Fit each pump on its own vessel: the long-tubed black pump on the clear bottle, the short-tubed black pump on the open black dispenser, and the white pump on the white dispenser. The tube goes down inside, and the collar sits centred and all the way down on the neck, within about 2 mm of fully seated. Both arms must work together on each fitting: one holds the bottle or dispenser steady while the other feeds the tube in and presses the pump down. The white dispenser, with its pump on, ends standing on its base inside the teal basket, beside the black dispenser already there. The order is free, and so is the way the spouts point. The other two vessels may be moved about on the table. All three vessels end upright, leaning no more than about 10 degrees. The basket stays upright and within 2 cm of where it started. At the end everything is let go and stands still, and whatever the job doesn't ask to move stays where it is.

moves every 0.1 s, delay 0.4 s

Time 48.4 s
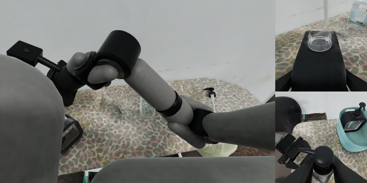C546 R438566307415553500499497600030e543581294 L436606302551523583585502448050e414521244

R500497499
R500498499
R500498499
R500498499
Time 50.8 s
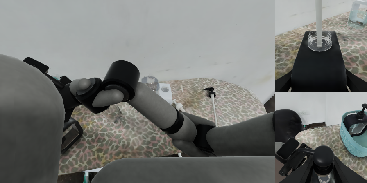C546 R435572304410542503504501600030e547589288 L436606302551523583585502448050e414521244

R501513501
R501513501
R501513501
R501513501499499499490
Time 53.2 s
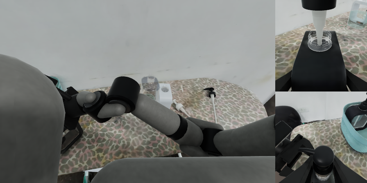C546 R435582304410543503503500600030e553590286 L436606302551523583585502448050e414521244

R500513499
R503513499500500505490
R505511500500501510490
R506513499499500506490
R504510498500500504490
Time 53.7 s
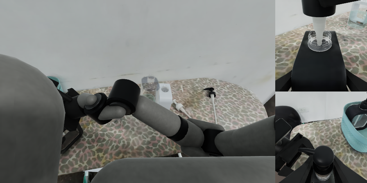C546 R435584304410543503503500600030e554591285 L436606302551523583585502448050e414521244

R502506500501500505490
R502507499500500503490
R501509499
R500510500
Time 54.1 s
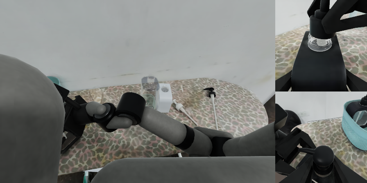C546 R436589304406535503504501600030e560594282 L436606302551523583585502447050e414521244

R499511499
R497510500
R496510500
R496510500
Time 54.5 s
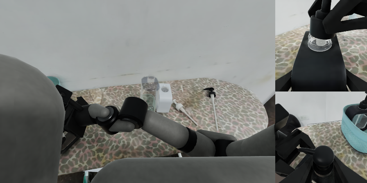C546 R437589304405531503504500600030e562595280 L436606302551523583585502447050e414521244

R496509500499500497490
R496509500499500495490
R497509500499500495490
R500504500500500495490
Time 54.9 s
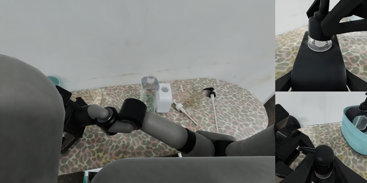C546 R435589304404529503503500600030e561595280 L436606303550523583585502448050e414521244

R502506499500500493490
R504506499500500492490
R502506499500500495490
R501508500500500497490
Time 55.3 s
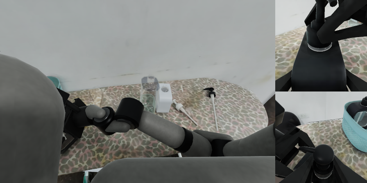C546 R435591304406534503503501600030e559595281 L435606302550523583585502448050e414521244

R500507500
R500508500500500497490
R500510500500500497490
R500511500500500496490
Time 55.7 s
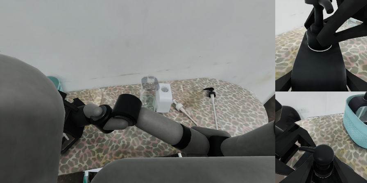C546 R435592304408540502503501600030e558593282 L436606302551523583585502447050e414521244

R500511499500500497490
R501510499500501497490
R501510499
R501510499
R501510499
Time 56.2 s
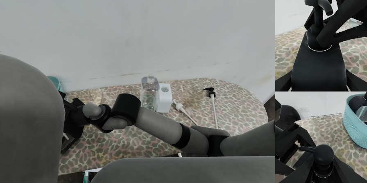C546 R435593304409540502503500600030e558593283 L436606302550523583585502448050e414521244

R501510499
R501510499
R501510499
R501510499
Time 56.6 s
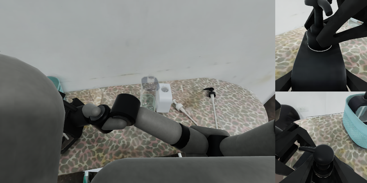C546 R434593304409541503503500600030e557593283 L435606302550523583585502448050e414521244

R501510499
R501510499
R501510499
R501510499
R501505499
R500499500
R501500501500500498517
R501500501500500499517
R501501501500500500516
hold
R500500502
R500499502
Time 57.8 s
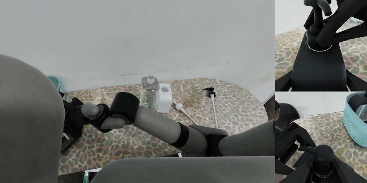C546 R434593304410543503504500600036e556593283 L436606302550523583585502448050e414521244

hold
R505497500 L500501500500500500523
R510494500 L500501500500500500523
R514493500 L499500500500500500517
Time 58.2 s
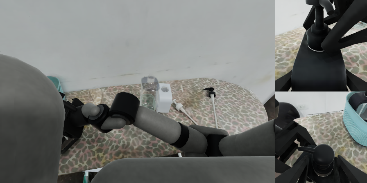C546 R435593304410543503504500600045e557593283 L436606302550523583585502448050e414521244

R514492501 L499500500
R514493500
R514493500
R515493500
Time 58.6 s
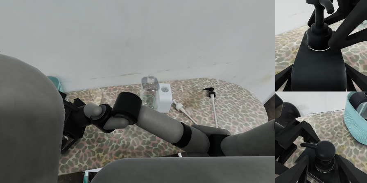C546 R437592304410543503503501600045e558593283 L436606302550523583585502448070e414521244

R510496500
R505498499 L496499496
R504498500 L494497491
R505497500 L492495487
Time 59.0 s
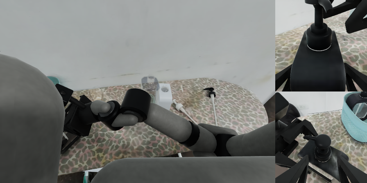C546 R442590304410543503504500600045e562592283 L436606302551523583585502447071e414520244

R505497500 L491496486
R505497499 L490496486
R505497499 L490496487
R505497500 L490497486
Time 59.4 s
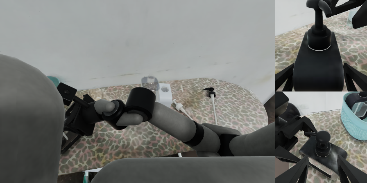C546 R444589304410543503504500600045e564592283 L435605301551523583585502447071e414520243

R505498500 L491497487
R507494501e506495505 L493498489
R510490502e508494507 L494499491
R511487505 L494498492
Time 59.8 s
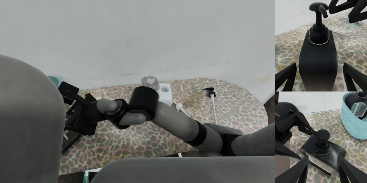C546 R446588304410543503504500600045e566592283 L432602296551523583585502447071e415518241

R511488505 L494498491
R510491503 L494499492
R509490504501499498500 L495499494500501501500
R509489504502497497500 L497499495500503501500
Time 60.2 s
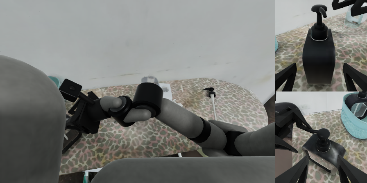C546 R449585304410543502503501600045e568590284 L430601292551523583585502447071e415517240

R509486505504496497500e509482517 L497498496501503502500
R509487503504495497500e510480516 L496497496501503502500
R509488506504496497500 L496496497501504502500
R508488505504496498500 L496496498501504502500
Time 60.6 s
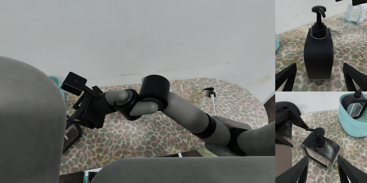C546 R452582306411545502503500600045e570588286 L429600290552523582584502446071e415516239

R509489503504496497500 L496494498501504503500
R509489504504496496500 L496492498502505503500
R509488505504495496500e511474514 L495489498502505503500
R509488504504495496500e513471513 L496489499502505503500
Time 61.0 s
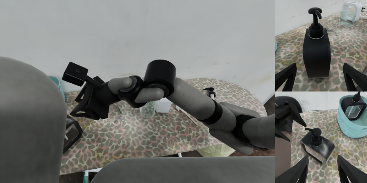C546 R456577308413549499497495600045e573581292 L428599288556524579581504442071e415515238

R510488507505496496500 L496488499502505504500
R509489506504496497500 L497489500502505503500
R508490505503495497500 L498488501502505503500
R509490505503495497500 L499487501502505502500
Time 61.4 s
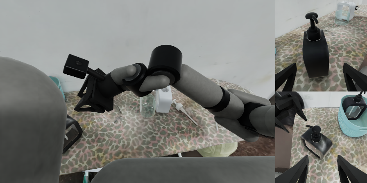C546 R459573309416554496490491599045e576573296 L427596287561525575576507436071e416513237

R509489506504496497500 L499486502502505503500
R510490506504496497500e513471504 L499486501502505503500
R509490505504495497500e513469503 L500486501502505503500
R511491509505496496500 L500486501502505502500
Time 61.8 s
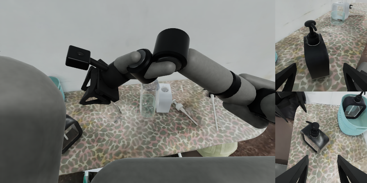C546 R463569312419558494484487598045e580564300 L426591286566526571571511430071e418510234

R508493507503497497500 L499489502501504502500
R508493507503497497500 L500489503501504502500
R509493507503497497500 L501487503502504503500
R511492509504497497500e512474497 L501485503503504503500e507494484
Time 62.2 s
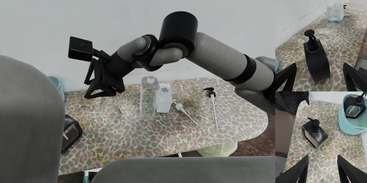C546 R466565313422562492477484596045e584554301 L426586286570527566565515425071e420506231

R511492509504496497500e512473496 L501485502502505503500e508495482
R512493509504496496500 L501485503502506503500
R512494507503496496500 L499484505503505503500
R510494508503497497500 L501486504502504503500
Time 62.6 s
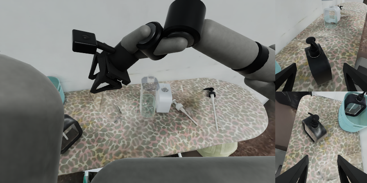C546 R470562316425566491472481594045e587547301 L426581287573529562560518422071e422503229

R511493509504497498500 L502487502501504503500
R512494508504497497500e509479492 L503487503502505503500
R513495509504497496500e509477491 L503487503502505503500
R513495509504496496500 L504487504502505503500
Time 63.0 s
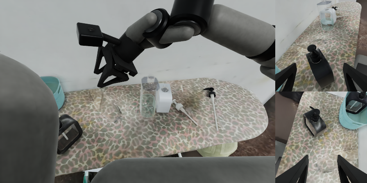C546 R474559318430570489465480592045e590538300 L426576288576530557553522418071e424501224

R513497506503496497500 L503486504502505503500
R514497508503497497500 L504487503502505503500
R513496508503496496500 L504488503502505503500e504501489
R508496507503497498500 L502492502501503502500e503502491
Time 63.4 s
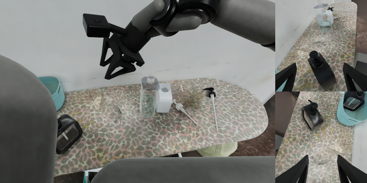C546 R479556322433573490460476589045e593531297 L427570289578532553547525415071e426499221

R508497506503498498500e504489494 L503492503502503502500
R512499506503497497500e505488492 L504493503501504502500
R515499508503497496500 L505490504502505503500
R514500507503497497500 L505490504502505503500
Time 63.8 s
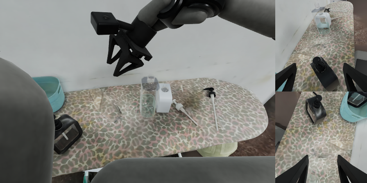C546 R483555324437577488455476586045e595527295 L428565291580534549541529413071e427498218

R514500507503496497500 L505491503501505503500
R515500507503496497500 L506490504501505503500
R515500508503497497500 L506490504502505503500
R512499508503497497500 L505492503502504503500
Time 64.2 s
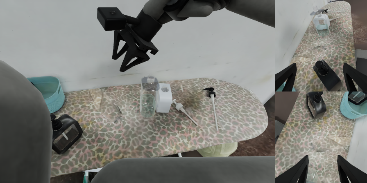C546 R488554326440579489451474583045e597523293 L429562292581536546536531412071e428498216

R512500507503497497505 L505494503501504503505
R513501507503497497505 L506493504501505503505
R515502507503497497500 L506493504502505503500
R515502508503497497500 L507493504502505503500
